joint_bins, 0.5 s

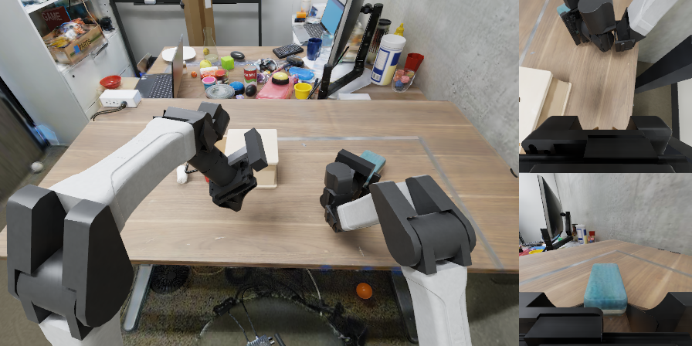R joints 12 137 74 51 52 10, 562 -259 10, 75 -65 -13, -65 -76 0, 74. L joints -15 113 101 -64 29 61, 389 93 120, 9 -53 -85, -99 -17 0, 27. Camera 13 24 621, 69 2 -73, 2 -100 -1

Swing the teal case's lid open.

128 128 128 128 127 128 254 129 125 124 130 128 125 88
